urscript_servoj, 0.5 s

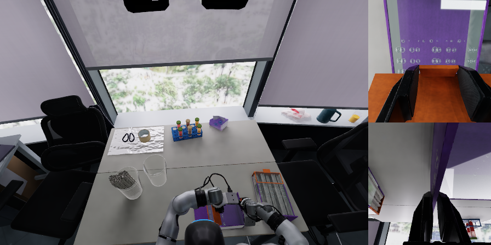R joints -47 -101 47 -25 -54 -38 33, 256 -234 81, 46 2 -89, -3 100 1, 5. L joints -116 4 -72 26 -74 80 -25, 227 -118 119, 0 -24 -97, -100 -3 1, 40. Camera -48 46 1020, 69 -1 -72, -4 -100 -3
servoj([-0.8266, -1.7564, 0.8152, -0.4402, -0.9430, -0.6681, 0.5789]) # right
rq_move(240) # right
servoj([-2.0229, 0.0694, -1.2520, 0.4543, -1.2890, 1.3881, -0.4328]) # left
rq_move(128) # left

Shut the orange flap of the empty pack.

servoj([-0.8348, -1.7516, 0.8158, -0.4262, -0.9316, -0.6828, 0.6023]) # right
rq_move(255) # right
servoj([-2.0129, 0.2604, -1.1857, 0.2464, -1.3968, 1.4599, -0.3581]) # left
rq_move(163) # left
